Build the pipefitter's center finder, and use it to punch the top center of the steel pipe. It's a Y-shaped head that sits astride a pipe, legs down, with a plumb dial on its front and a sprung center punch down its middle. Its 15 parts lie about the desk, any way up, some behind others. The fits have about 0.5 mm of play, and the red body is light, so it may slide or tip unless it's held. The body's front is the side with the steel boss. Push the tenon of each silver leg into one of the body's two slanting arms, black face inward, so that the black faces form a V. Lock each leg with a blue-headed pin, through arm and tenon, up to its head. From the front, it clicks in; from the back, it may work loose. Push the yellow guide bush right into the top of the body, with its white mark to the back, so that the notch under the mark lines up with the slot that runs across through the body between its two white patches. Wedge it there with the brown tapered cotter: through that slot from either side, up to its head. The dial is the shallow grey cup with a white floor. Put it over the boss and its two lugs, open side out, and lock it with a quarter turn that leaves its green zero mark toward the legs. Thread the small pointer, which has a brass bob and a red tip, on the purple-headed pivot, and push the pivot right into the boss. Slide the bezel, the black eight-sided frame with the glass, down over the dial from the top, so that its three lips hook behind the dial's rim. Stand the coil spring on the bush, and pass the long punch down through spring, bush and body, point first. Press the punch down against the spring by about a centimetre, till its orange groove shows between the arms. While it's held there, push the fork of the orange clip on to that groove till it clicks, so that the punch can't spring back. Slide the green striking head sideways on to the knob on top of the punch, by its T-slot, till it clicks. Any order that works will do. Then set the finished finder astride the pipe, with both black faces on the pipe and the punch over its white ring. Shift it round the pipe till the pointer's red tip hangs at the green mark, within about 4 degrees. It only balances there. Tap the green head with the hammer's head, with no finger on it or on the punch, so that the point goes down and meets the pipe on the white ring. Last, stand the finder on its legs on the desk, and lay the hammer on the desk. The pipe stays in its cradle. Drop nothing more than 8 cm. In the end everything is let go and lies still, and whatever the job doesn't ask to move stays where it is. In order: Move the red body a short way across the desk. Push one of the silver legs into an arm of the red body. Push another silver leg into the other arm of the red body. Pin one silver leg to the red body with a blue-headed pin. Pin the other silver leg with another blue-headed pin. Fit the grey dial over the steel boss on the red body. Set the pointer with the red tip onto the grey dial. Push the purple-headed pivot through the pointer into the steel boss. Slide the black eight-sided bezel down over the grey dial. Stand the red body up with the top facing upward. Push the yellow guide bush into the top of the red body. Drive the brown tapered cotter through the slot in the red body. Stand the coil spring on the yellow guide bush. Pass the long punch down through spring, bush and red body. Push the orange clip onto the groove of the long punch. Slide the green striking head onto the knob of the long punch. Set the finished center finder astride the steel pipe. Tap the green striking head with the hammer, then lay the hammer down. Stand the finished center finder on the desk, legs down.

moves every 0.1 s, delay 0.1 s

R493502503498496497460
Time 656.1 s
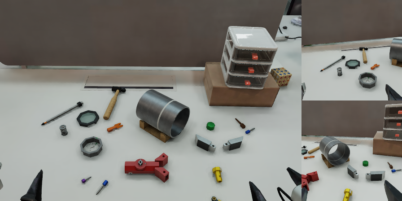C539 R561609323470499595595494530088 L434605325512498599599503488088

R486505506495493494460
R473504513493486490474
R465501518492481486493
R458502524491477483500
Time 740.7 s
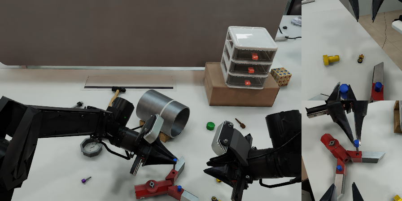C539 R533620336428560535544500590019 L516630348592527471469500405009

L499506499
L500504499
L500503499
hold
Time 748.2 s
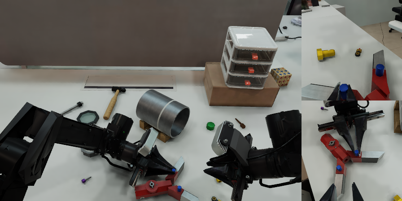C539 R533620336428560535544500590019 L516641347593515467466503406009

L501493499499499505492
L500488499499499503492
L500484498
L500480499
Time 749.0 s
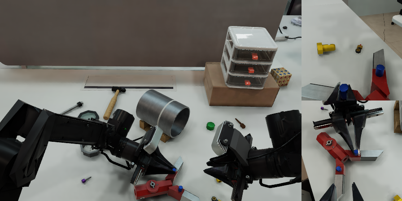C539 R533620336428560535544500590019 L516639347592525470470498405009

L501472499501503493492
L500476498500503493492
L501476499501503492492
L501477499501503492492
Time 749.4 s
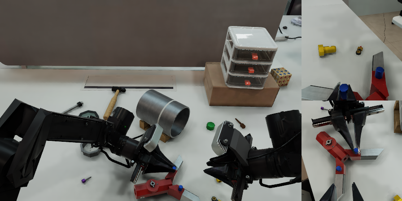C539 R533620336428560535544500590019 L516638347592526470470497405009

L501477498501503492492
L500477498500503493492
L500480497500503493492
L500485496499503494492
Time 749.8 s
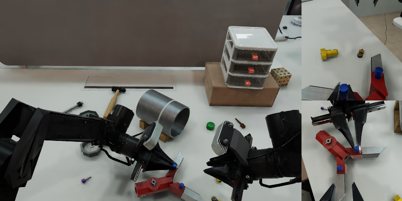C539 R533620336428560535544500590019 L516635348592524470470500405009

L500489497499503495492
L500494498499502498492
L500497499
hold
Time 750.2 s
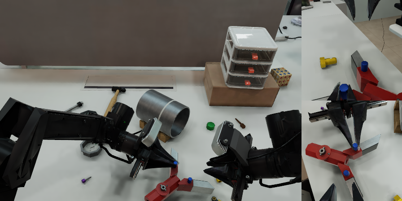C539 R533620336428560535544500590019 L516632347593520468467500405009

hold
hold
hold
hold
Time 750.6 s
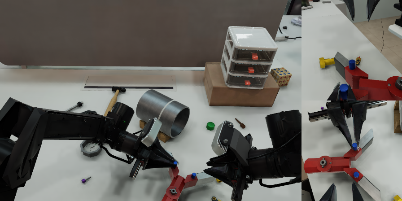C539 R533620336428560535544500590019 L516632347592520468467500406009

hold
hold
hold
L498502501
L496503503499499500492
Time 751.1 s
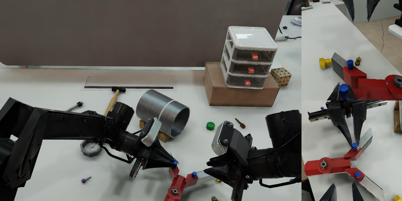C539 R533620336428560535544500590019 L516632347592520468467501406009

L495503504
L494503505499499499492
L496503502
L496502502
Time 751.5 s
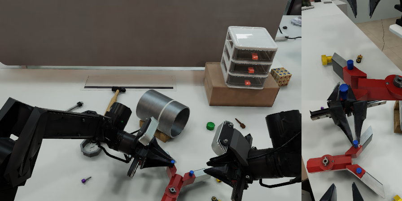C539 R533620336428560535544500590019 L514633348593519469468500405009

L495502503
L494502503499501499492
L493502502
L493503502
